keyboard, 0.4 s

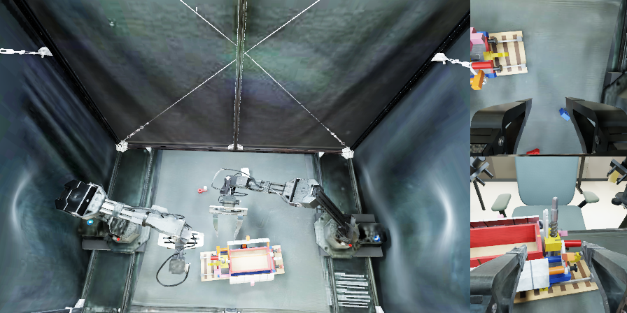R -9 1054 185, -7 13 -99, -100 -3 6, 61. L -167 1026 149, -9 99 -8, -100 -9 0, 42. Camera 1235, 2 89 45, 100 -2 0

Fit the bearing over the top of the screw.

L> a23 f19 w26 k3 e8 j1 z5
